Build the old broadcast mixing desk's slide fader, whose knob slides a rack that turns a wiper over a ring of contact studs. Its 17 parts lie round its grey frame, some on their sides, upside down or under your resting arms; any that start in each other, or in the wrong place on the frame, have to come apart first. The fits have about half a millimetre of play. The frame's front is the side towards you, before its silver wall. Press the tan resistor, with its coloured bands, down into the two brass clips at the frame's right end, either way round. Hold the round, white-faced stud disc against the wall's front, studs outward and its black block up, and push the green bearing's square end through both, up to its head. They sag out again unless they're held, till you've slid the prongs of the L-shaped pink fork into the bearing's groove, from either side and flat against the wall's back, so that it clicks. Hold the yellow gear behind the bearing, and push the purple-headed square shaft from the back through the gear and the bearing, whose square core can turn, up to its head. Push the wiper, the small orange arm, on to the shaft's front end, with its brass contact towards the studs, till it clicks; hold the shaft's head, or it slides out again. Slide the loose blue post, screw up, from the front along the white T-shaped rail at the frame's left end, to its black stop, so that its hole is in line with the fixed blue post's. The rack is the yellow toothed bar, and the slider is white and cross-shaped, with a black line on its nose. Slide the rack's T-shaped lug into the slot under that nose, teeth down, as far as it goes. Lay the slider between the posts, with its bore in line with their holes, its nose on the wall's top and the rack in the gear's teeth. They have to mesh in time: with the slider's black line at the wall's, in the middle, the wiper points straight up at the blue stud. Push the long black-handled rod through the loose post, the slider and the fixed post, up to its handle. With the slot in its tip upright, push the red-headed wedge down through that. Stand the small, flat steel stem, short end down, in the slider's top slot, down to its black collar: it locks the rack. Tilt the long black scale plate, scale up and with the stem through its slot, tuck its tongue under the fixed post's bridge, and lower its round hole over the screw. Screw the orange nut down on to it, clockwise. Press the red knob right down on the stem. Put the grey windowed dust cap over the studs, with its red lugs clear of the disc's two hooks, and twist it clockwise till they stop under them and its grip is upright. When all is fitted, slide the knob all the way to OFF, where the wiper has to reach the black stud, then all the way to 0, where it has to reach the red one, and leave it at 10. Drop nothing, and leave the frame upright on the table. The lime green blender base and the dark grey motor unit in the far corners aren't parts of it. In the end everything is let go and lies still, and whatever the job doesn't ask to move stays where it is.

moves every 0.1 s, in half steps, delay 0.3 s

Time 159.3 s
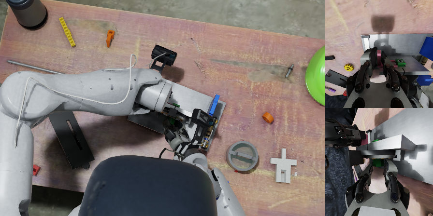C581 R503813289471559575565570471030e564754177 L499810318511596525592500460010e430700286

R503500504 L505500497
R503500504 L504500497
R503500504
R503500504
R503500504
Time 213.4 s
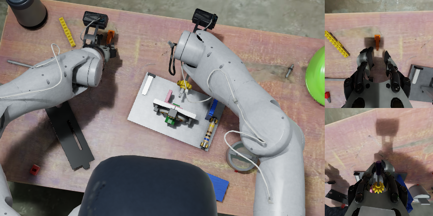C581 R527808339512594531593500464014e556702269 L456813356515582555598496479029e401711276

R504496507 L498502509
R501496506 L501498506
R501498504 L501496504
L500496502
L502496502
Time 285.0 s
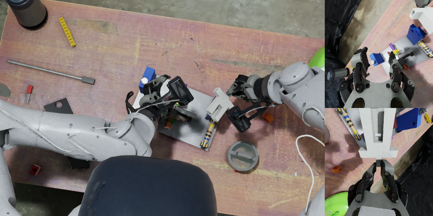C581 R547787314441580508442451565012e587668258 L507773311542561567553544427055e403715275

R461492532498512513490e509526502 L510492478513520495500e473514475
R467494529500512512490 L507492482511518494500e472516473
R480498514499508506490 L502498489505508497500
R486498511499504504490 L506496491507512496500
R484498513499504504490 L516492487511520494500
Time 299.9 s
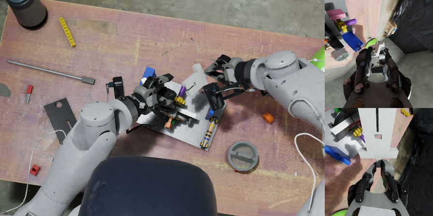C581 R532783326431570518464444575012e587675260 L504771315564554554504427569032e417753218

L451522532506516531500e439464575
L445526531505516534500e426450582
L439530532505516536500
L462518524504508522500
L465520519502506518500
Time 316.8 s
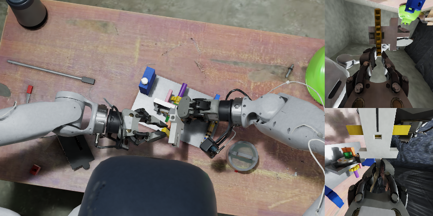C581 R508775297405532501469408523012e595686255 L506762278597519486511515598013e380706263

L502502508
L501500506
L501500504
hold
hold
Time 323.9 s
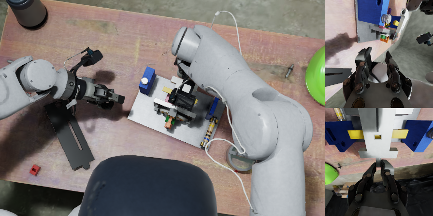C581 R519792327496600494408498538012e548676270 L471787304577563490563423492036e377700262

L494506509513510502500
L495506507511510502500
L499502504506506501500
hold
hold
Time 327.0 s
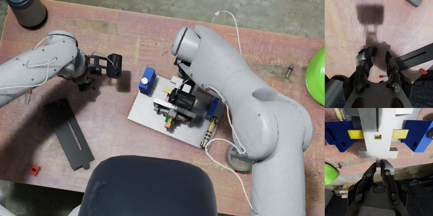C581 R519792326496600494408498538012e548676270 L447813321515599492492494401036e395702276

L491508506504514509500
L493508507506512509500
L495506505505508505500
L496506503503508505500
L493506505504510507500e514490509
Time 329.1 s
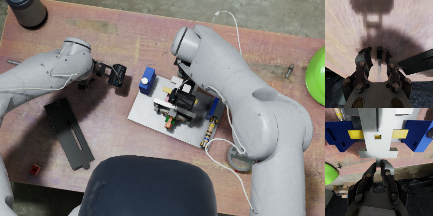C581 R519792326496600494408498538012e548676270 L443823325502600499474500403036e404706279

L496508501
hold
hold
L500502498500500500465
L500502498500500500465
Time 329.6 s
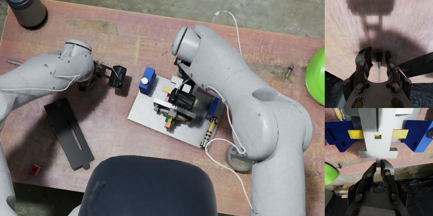C581 R519792326496600494408498538012e548676270 L443826324502600499475500403036e406706280

L500502498500500500478
L502502498500500500484
L502502498500500500484
L500502498500500500484
hold
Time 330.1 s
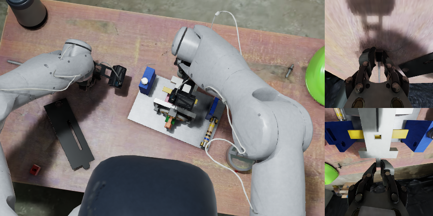C581 R519792326496600494408498538012e548676270 L443826325502600500474500403017e404705280

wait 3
R500488498 L500480498
R500478498 L500458498
R498510500 L497436507496492493490
R498548500 L498426513495486485490
R499546494 L494450513498490490490
R498528492 L494450511498488488490
R498522498 L495436507495482483490
R499520496 L491438518497482484490
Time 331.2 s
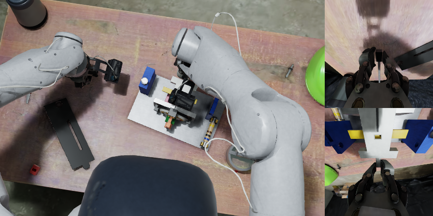C581 R519797326495600493408498539012e548678270 L442814325508600497481499402017e397699278

R500512498 L493440516497482482490
Re508506500 L493432514493478477490
Re508504500 L493452514497484486490
L493456516497484486490
L496446511491478477490
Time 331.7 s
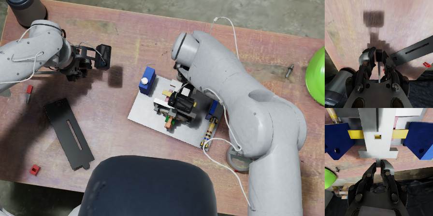C581 R519800326496600494408498538012e548682271 L441801326523597494495495400017e390693275

L486438521493472475490
L485444519493474475490
L487450517493474475490
L487456519493472475490
L487458519493474475490
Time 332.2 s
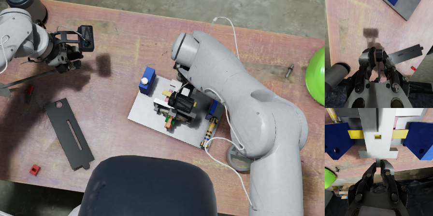C581 R519800326495600494408498538012e548682271 L439786330544590495516487402017e382690270

L487460517493474475490
L487464515493474475490
L487464515493474473490
L487464515491472473490
L484466513491472475490
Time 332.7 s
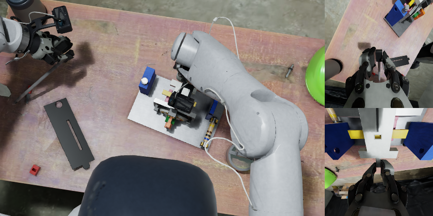C581 R519800326496600494408498538012e548682271 L437776334562578502533476409017e378688265

L484470513493474477490
L485474515493474475490
L487478515491474473490
L486482513491474475490
L486488513491474475490
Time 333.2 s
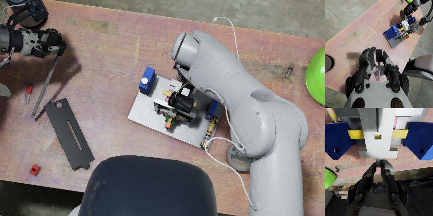C581 R519800326496600494408498538012e548682271 L434766339578560516548458423017e373689260

L486494513491474475490
L486502511491474475490
L484508511491474475490e493526483
L484518511491474475490e497532486
L484522513493472475490
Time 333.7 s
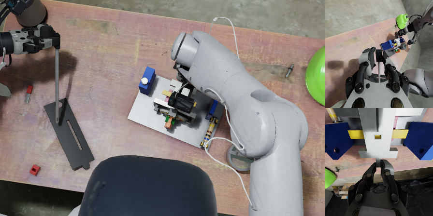C581 R519800326496600494408498538012e548682271 L431763343585544530552442437017e371691257

L488532511491474475490
L490536510491476473490
L490540512491474475490
L488542511491474475490
L488540511491474473490e515552491
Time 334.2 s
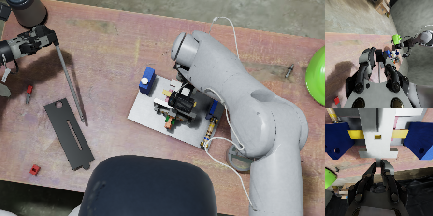C581 R519800326496600494408498538012e548682271 L426768348583525550549424457017e372700255

L488542511491474475490e516556487
L486540513491474473490
L488538513493474473490
L488538513493474475490
L488538511491474475490
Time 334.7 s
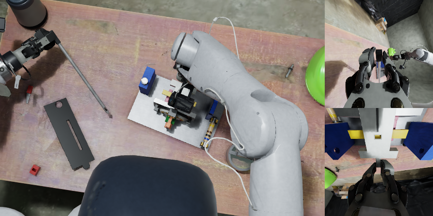C581 R519800326496600494408498538012e548682271 L422778352572512568538411475017e376711254

L488538513491474475490e527556480
L488538513493474473490e532560477
L484536513492472471490
L486534511493474475490
L493522507497484486490
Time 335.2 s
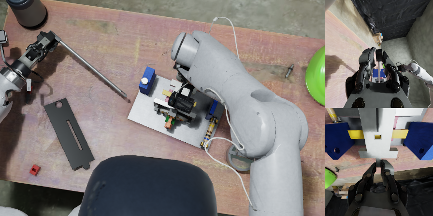C581 R519800326496600494408498538012e548682271 L418788356556503583520403490017e383723253

L495520505498488488490
L492516510497484486490e524530485
L497516507495486487490e523530481
L493510504498488488490
L498504500501494496490
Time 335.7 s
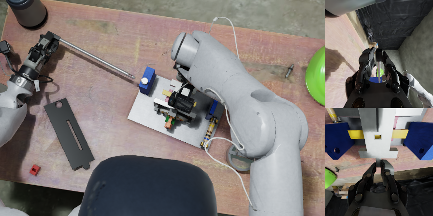C581 R519800326496600494408498538012e548682271 L416796358542500591507400497017e390732251

L508502498
L512500498
L513500495
L513502493
L507500496e502508487
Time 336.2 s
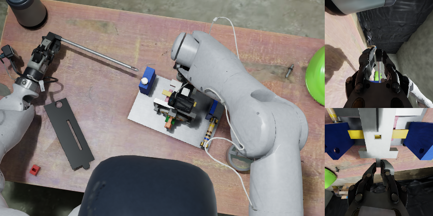C581 R519800326496600494408498538012e548682271 L416798358537499593502400498017e393736248

Le502508487
L496494503
hold
hold
hold
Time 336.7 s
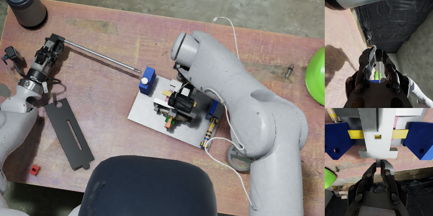C581 R519800326496600494408498538012e548682271 L418798357537499593503400498017e394736247

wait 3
R500502498
R500504498
R500504498
hold
R498504500
R498510498
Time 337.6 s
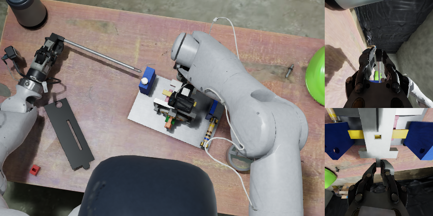C581 R519800326496600494408498538012e548683271 L418798357537499593502400498017e394737247

R499512496
R500510498
R500506500
hold
hold
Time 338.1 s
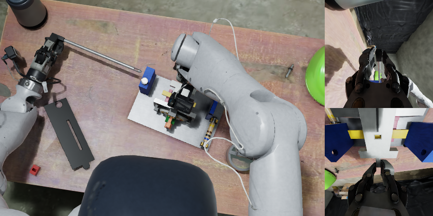C581 R519802326495600494408498539012e548684271 L418798357537499593502400498017e394737247

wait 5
R490500502 L504500497
R481500506 L507500495498498500490
R475500509 L505502497
R476498511 L504504497
R478498511 L504504497
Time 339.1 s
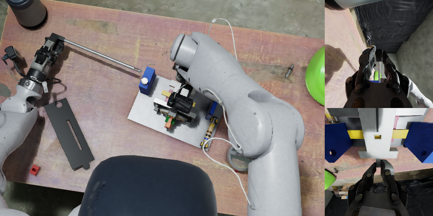C581 R517802326496600494408498538012e547685271 L418797357536499593502400498017e393737247

R478498511 L507504496e503510485
R478498511 L511504496e503510483
R478498511 L505500497
R487498509 L505502497
R489498506 L505502497
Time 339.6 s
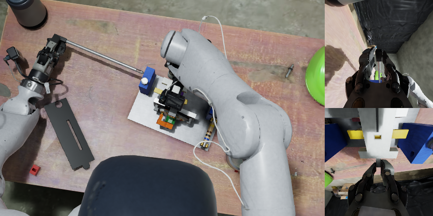C581 R511802328495600494408498538012e542689271 L420798356537499593503400498017e392737245

R489498508 L505502497
R489498506e500514500 L505504497
R495498505e506510501 L507504496e506510487
R496498503 L509504496e505512483
L509502496
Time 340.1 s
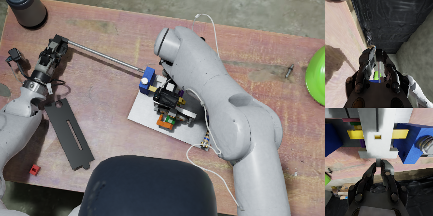C581 R508802330497600494407499538012e540691270 L421797356536499593502400498017e392738243

L509502496
L505502497
hold
hold
hold
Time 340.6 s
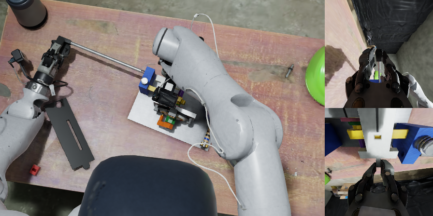C581 R508802330496600494408498538012e540692270 L423798355536499593502400498017e393739241

L508502498
L515502495
L519502492
L519502492
L517502493
L519502492e505510483
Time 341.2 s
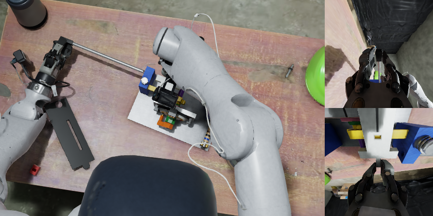C581 R508802330496600494408498538012e540692270 L425798355536499593502400498017e393739241

L515502493e506512480
L511502494
L509500496
L511500496
L511500496
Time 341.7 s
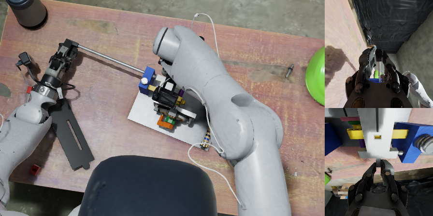C581 R508802330496600494408498538012e540692270 L429798353536500593502400499017e393740238

L511502496
L511502496
L511502496e509510486
L509502496e508510488
hold
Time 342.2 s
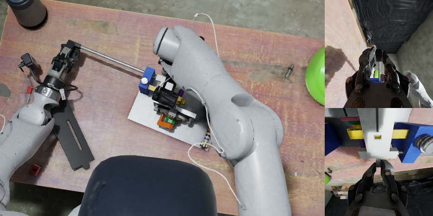C581 R508802330496600494408498538012e540692270 L431798352536499593502400498017e393741237

hold
hold
L517500495
L532500488
L545502481
L549502480
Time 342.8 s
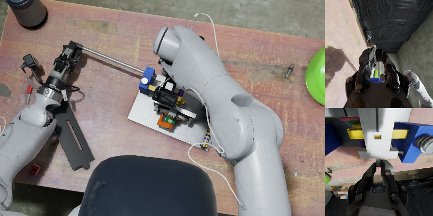C581 R508802330496600494408498538012e540692270 L433798351536500593503400499017e395742235

L551502480
L549502480e518516478
L549502480e520516478
L545502479
L545500481
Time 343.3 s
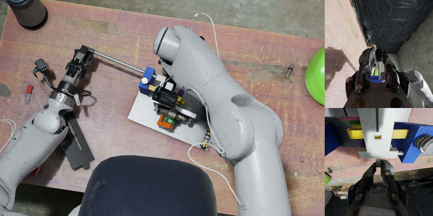C581 R508802330496600494408498538012e540692270 L444798347536500593503400498017e396744233

L547502481
L549502480
L549502480
L547500481
L549502480
